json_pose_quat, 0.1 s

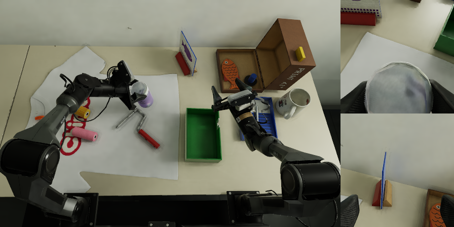R 399 -231 193, 95 30 -11, 31 -95 8, 89. L 399 87 165, 32 -68 -66, -90 -43 1, 63. Camera 2 -1 874, 39 -3 -92, -2 -100 3
{"right": {"position": [0.399, -0.231, 0.193], "rotation": [0.075, -0.731, -0.143, -0.663], "gripper": 0.089}, "left": {"position": [0.399, 0.087, 0.165], "rotation": [0.222, 0.771, -0.485, 0.348], "gripper": 0.063}}

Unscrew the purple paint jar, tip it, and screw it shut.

{"right": {"position": [0.392, -0.196, 0.180], "rotation": [0.100, -0.724, -0.191, -0.656], "gripper": 0.090}, "left": {"position": [0.390, 0.091, 0.183], "rotation": [0.248, 0.741, -0.509, 0.362], "gripper": 0.047}}
